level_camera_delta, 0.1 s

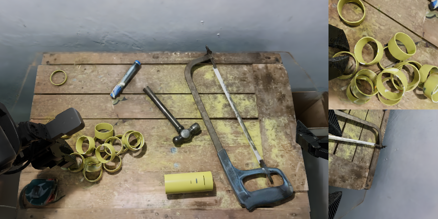R 335 622 233, -26 57 78, 94 -2 33, 95. L -263 811 173, 16 98 11, 50 2 -87, 11. Camera 823, 0 93 36, 100 0 0

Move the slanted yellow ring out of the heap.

L499501501500500500489
